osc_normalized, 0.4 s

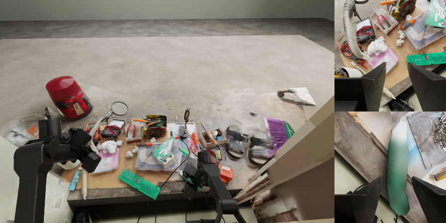R 229 -213 25, 17 19 -97, 73 -69 0, 48. L 282 237 300, 52 -22 -83, -56 -82 -14, 33. Camera -47 -62 858, 70 -4 -72, -5 -100 0

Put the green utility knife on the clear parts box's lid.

[0.002, 0.004, -0.028, 0.000, 0.000, 0.000, -0.11, 0.000, 0.000, 0.000, 0.000, 0.000, 0.000, 0.21]
